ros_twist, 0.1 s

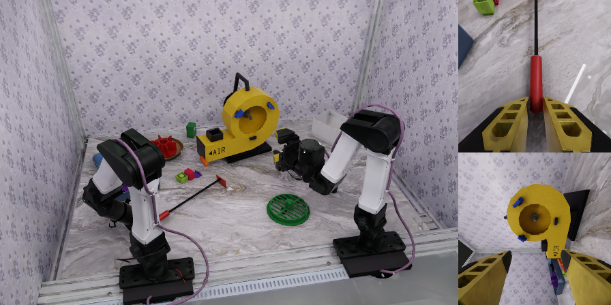R 347 -109 172, 96 29 -1, -1 0 -100, 71. L 199 325 20, 35 -54 -76, -84 -54 -1, 18. Camera -735 226 941, 80 -13 -58, -16 -99 0

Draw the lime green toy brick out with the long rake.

right_twist: {linear: {x: 0.000, y: 0.002, z: -0.004}, angular: {x: 0.00, y: 0.00, z: 0.00}}
right_gripper: {position: 0.072}
left_twist: {linear: {x: 0.007, y: 0.000, z: 0.006}, angular: {x: 0.01, y: -0.03, z: 0.01}}
left_gripper: {position: 0.000}
